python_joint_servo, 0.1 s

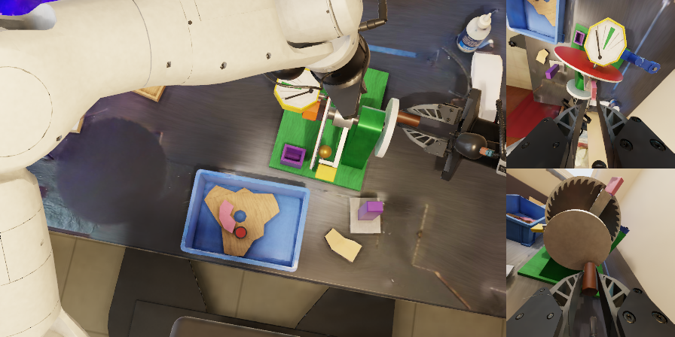R joints -48 -32 23 -66 33 -45 48, 461 -184 109, 27 91 -33, 87 -8 49, 21. L joints -38 -81 42 -88 69 -39 22, 441 -83 264, 11 -35 -93, 96 30 0, 21. Camera 107 1 1068, 23 4 -97, 18 -98 0
right.servo_j([-0.832, -0.567, 0.398, -1.146, 0.581, -0.788, 0.830])
right.gripper.move(0.021)
left.servo_j([-0.659, -1.408, 0.736, -1.541, 1.202, -0.675, 0.378])
left.gripper.move(0.021)

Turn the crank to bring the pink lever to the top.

right.servo_j([-0.854, -0.571, 0.434, -1.145, 0.575, -0.789, 0.843])
right.gripper.move(0.000)
left.servo_j([-0.672, -1.421, 0.756, -1.540, 1.189, -0.660, 0.386])
left.gripper.move(0.022)
